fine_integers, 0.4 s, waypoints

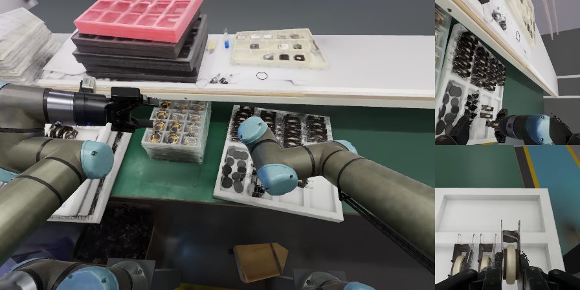R 343 -242 102, -9 -58 -81, -99 15 0, 21. L 409 190 361, 31 -85 -42, 3 -44 90, 87. Camera 73 -2 753, 53 5 -85, 5 -100 -3
34283,-24210,10235,16971,-19816,5507,2066,40927,18970,36060,20094,2245,3015,8733

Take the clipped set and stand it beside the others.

34192,-24357,6963,16958,-19800,5499,85,40931,18970,36057,20095,2265,3002,8724
